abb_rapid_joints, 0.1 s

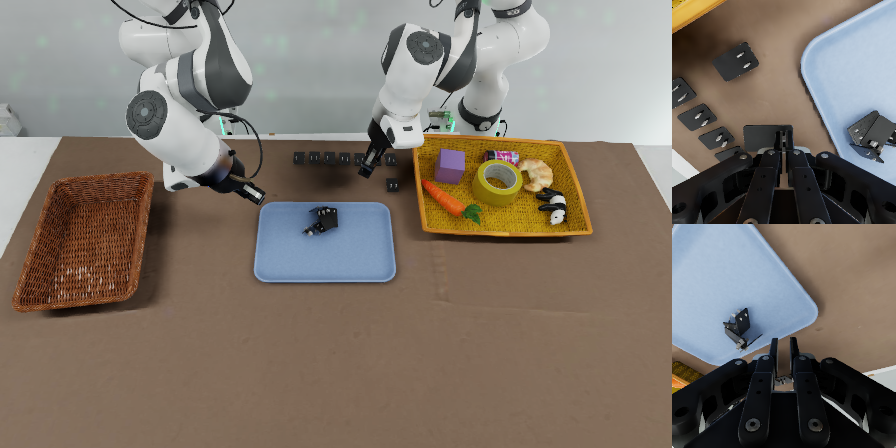R joints 2 -1 14 -123 24 110 44, 435 -187 133, -28 32 -90, -63 -77 -8, 14. L joints 19 -30 -67 -140 -48 124 -74, 312 62 92, -6 -21 -98, 89 -46 4, 5. Camera 1033 -45 868, -58 3 -81, 2 100 2
T_ROB_R: MoveAbsJ [1.9,-1.2,14.1,-123.5,24.3,110.0,43.9], vmax, fine, tool0;
T_ROB_R: g_MoveTo 14.3;
T_ROB_L: MoveAbsJ [19.1,-30.3,-67.2,-140.3,-48.4,123.8,-73.9], vmax, fine, tool0;
T_ROB_L: g_MoveTo 5.4;

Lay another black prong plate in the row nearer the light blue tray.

T_ROB_R: MoveAbsJ [2.7,5.1,14.6,-117.7,26.3,106.4,57.2], vmax, fine, tool0;
T_ROB_R: g_MoveTo 14.4;
T_ROB_L: MoveAbsJ [18.0,-35.3,-67.0,-142.3,-48.1,123.5,-79.6], vmax, fine, tool0;
T_ROB_L: g_MoveTo 0.0;
